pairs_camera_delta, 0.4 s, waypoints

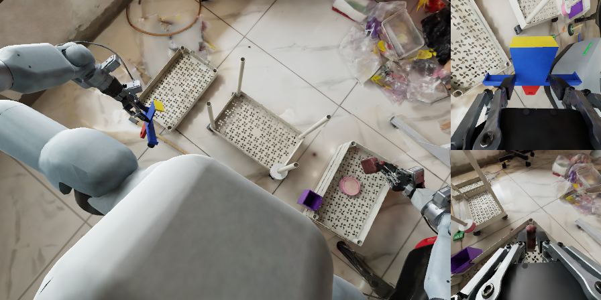R 571 51 939, -30 -58 76, 93 -36 10, 18. L -297 -130 987, 52 48 71, 31 67 -68, 64. Camera 1181, 0 -16 -99

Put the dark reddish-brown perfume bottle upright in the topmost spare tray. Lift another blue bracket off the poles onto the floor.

R: position x=+64 y=+12 z=-1 rotation rx=+1.4 ry=+3.2 rz=+10.0 grip=-18 | L: position x=-43 y=+32 z=+39 rotation rx=-3.1 ry=-11.6 rz=-3.8 grip=-36
